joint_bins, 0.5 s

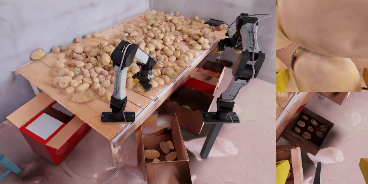R joints -14 77 97 -84 -5 -12, 269 -360 750, 44 -2 -90, -1 -100 2, 94. L joints -35 102 58 -42 -14 16, 275 169 472, 19 15 -97, -74 -63 -24, 94. Camera -747 198 1325, 75 -1 -66, -1 -100 0

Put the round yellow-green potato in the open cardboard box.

128 128 128 128 128 128 255 128 129 129 128 127 128 140
